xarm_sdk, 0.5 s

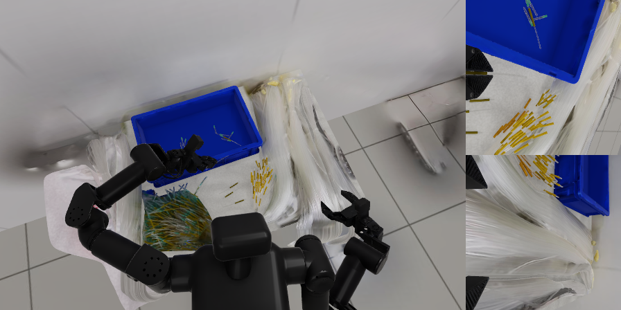R 274 -428 148, 76 35 -55, 40 -92 -2, 103. L 446 76 179, 24 -63 -74, -85 -50 16, 3. Camera 16 19 1297, 38 -3 -92, -5 -100 1
right.set_servo_cartesian([273.7, -428.4, 148.1, -177.5, -56.5, 21.5])
right.set_gripper_position(850)
left.set_servo_cartesian([446.4, 76.5, 179.0, 167.9, -40.9, -51.3])
left.set_gripper_position(29)

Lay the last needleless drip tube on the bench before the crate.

left.set_servo_cartesian([319.2, -5.0, 23.6, 152.5, -34.3, -55.8])
left.set_gripper_position(0)
